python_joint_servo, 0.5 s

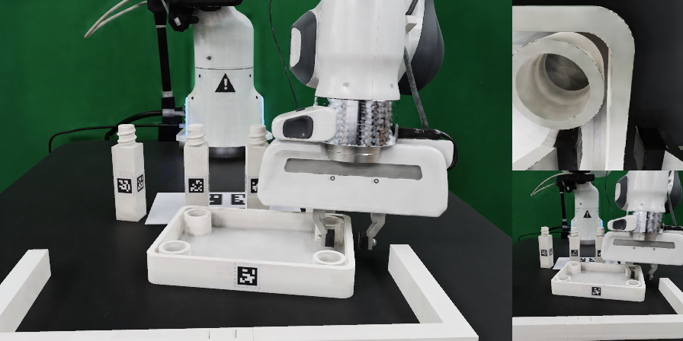R joints 27 33 -11 -136 17 172 61, 484 104 25, 9 -3 -100, 26 96 -1, 27. Camera 1014 -67 261, -95 12 -28, 12 99 1
arm.servo_j([0.471, 0.570, -0.188, -2.381, 0.294, 3.011, 1.064])
arm.gripper.move(0.027)

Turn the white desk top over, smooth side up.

arm.servo_j([0.446, 0.586, -0.169, -2.363, 0.306, 3.028, 1.044])
arm.gripper.move(0.026)
